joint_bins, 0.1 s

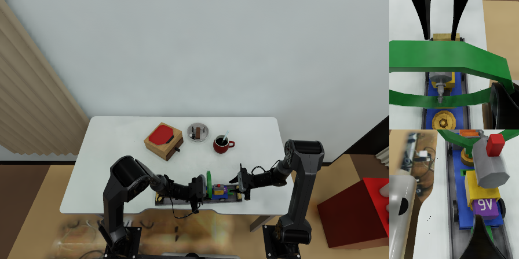R joints -5 126 -31 -87 -50 -10, 228 -149 93, 3 76 -65, 100 -1 3, 38. L joints -45 112 -31 50 -41 -10, 159 -29 149, 1 -78 -63, -100 -2 0, 5. Camera -110 18 1065, 57 1 -82, 0 -100 -1

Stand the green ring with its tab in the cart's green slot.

128 128 128 128 128 128 98 128 132 127 125 126 131 0
